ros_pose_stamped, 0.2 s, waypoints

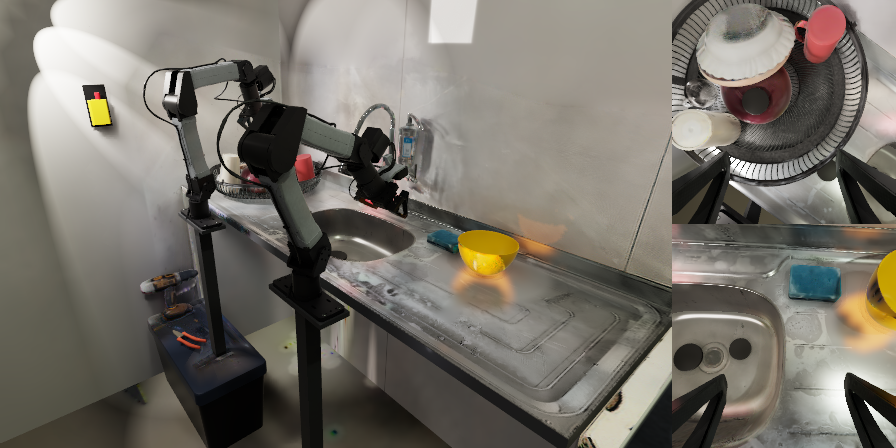R 308 -261 267, 64 3 -77, 6 -100 1, 98. L 303 405 383, 35 26 -90, 61 -79 1, 87. Camera -460 -996 664, 57 72 -39, 78 -62 0
right_pose: {position: {x: 0.3081, y: -0.2610, z: 0.2665}, orientation: {x: -0.940, y: -0.029, z: -0.339, w: 0.004}}
right_gripper: {position: 0.0982}
left_pose: {position: {x: 0.3027, y: 0.4047, z: 0.3833}, orientation: {x: -0.922, y: -0.314, z: -0.215, w: 0.070}}
left_gripper: {position: 0.0874}

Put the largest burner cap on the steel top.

right_pose: {position: {x: 0.3207, y: -0.2364, z: 0.2442}, orientation: {x: -0.922, y: -0.063, z: -0.382, w: 0.024}}
left_pose: {position: {x: 0.3066, y: 0.4201, z: 0.3678}, orientation: {x: -0.888, y: -0.396, z: -0.212, w: 0.098}}
left_gripper: {position: 0.0842}
